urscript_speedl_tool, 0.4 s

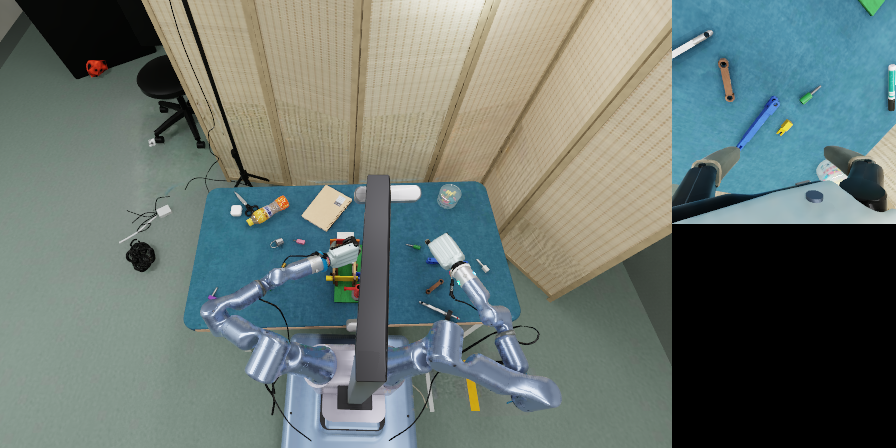R 343 1132 523, 4 94 33, -55 -25 79, 71, tips -5 52 135, -4 141 143, -12 86 85, -30 86 81, -49 91 78. L 20 1167 582, 2 53 85, 100 0 -2, 65, tips -8 55 136, -8 139 145, 5 86 85, 23 87 81, 41 93 78. Camera 1403, -1 87 49, 100 1 0

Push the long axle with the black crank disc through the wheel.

speedl(in_tool([0.000, 0.000, 0.000, 0.00, 0.00, 0.00]), a=5) # right
rq_move(60) # right
set_thumb([0.000, 0.000, 0.000]) # right
set_index([0.000, 0.000, 0.000]) # right
set_middle([0.000, 0.000, 0.000]) # right
set_ring([0.000, 0.000, 0.000]) # right
set_little([0.000, 0.000, 0.000]) # right
speedl(in_tool([-0.042, -0.003, 0.028, 0.00, 0.01, 0.00]), a=5) # left
rq_move(202) # left
set_thumb([0.000, 0.000, 0.000]) # left
set_index([0.000, 0.000, 0.000]) # left
set_middle([0.000, 0.000, 0.000]) # left
set_ring([0.000, 0.000, 0.000]) # left
set_little([0.000, 0.000, 0.000]) # left
